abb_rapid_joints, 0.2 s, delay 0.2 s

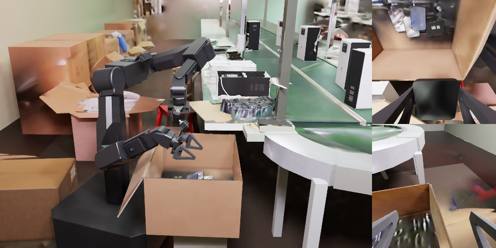R joints -10 20 -13 -108 -24 7 52, 488 -346 25, 94 2 -34, 2 -100 1, 99. L joints 107 2 -113 107 116 26 -74, 296 -48 45, -8 22 -97, -96 -29 1, 61. Camera 902 -1604 631, -32 88 -34, 94 34 0
T_ROB_R: MoveAbsJ [-10.0,20.2,-13.4,-108.5,-23.6,6.6,51.8], vmax, fine, tool0;
T_ROB_R: g_MoveTo 99.2;
T_ROB_L: MoveAbsJ [106.8,1.8,-112.6,106.8,115.5,26.0,-73.8], vmax, fine, tool0;
T_ROB_L: g_MoveTo 60.7;

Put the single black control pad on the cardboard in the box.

T_ROB_L: MoveAbsJ [90.1,9.5,-120.3,95.4,105.5,27.3,-71.7], vmax, fine, tool0;
T_ROB_L: g_MoveTo 46.6;
